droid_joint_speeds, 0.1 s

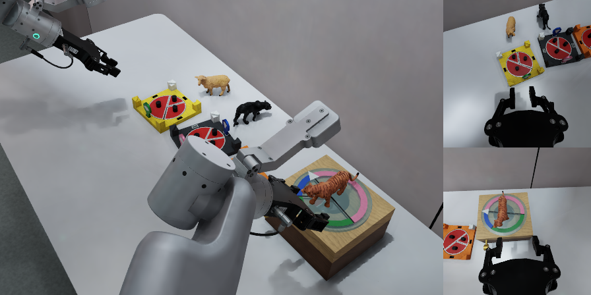R joints 37 50 -32 -112 103 47 -63, 539 -260 191, 74 0 -67, 0 -100 0, 55. L joints -26 76 35 -117 -94 40 27, 479 282 152, 68 -19 -71, -27 -96 0, 25. Camera 203 -529 717, 41 58 -70, 82 -57 0

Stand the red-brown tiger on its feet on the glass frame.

[-0.07, 0.08, 0.04, -0.10, 0.06, -0.03, -0.01, 0.20, 0.00, 0.00, 0.00, 0.00, 0.00, 0.00, 0.00, 0.63]
